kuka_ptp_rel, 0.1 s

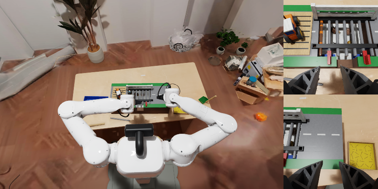R joints -24 -25 30 -131 150 27 -89, 400 -190 253, 50 -2 -87, -4 -100 0, 28. L joints 1 -48 0 -127 -148 6 86, 391 60 233, 50 -3 -86, -5 -100 0, 29. Camera -173 -20 1273, 52 0 -86, -4 -100 -2

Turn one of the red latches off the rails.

R: GRIP(27.9)
L: PTP_REL {A1 -0.95, A2 -0.33, A3 3.65, A4 0.90, A5 1.34, A6 -1.21, A7 -3.06}
L: GRIP(28.0)
